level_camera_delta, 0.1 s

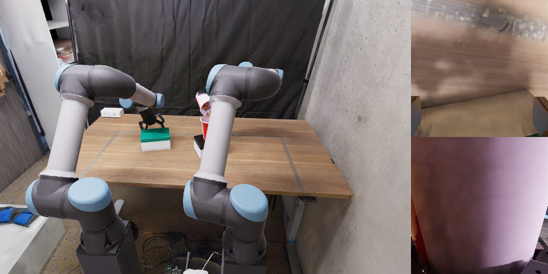R -26 484 1222, -97 20 -12, -16 -95 -27, 68. L -296 713 1268, 37 92 -14, 92 -34 19, 85. Camera 757, 0 51 86, 100 0 0

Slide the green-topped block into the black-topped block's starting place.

R500492494509498501499 L508501475500504500500
